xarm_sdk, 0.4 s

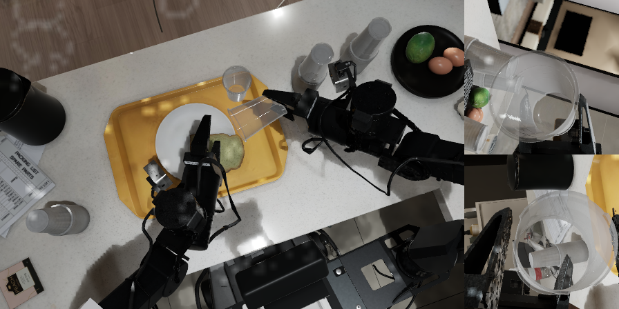R 389 -116 271, 72 60 -35, -24 -26 -94, 55. L 382 4 267, 81 -53 -26, 30 1 95, 90. Camera 239 30 865, 16 -7 -99, -40 -92 0
right.set_servo_cartesian([388.8, -115.6, 271.2, -110.2, -2.5, -49.4])
right.set_gripper_position(459)
left.set_servo_cartesian([382.3, 4.5, 266.8, 105.0, 9.5, 59.6])
left.set_gripper_position(759)

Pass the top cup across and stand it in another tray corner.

right.set_servo_cartesian([388.1, -103.0, 265.1, -105.8, 6.7, -50.3])
right.set_gripper_position(444)
left.set_servo_cartesian([382.4, 4.4, 266.7, 105.0, 9.6, 59.6])
left.set_gripper_position(768)
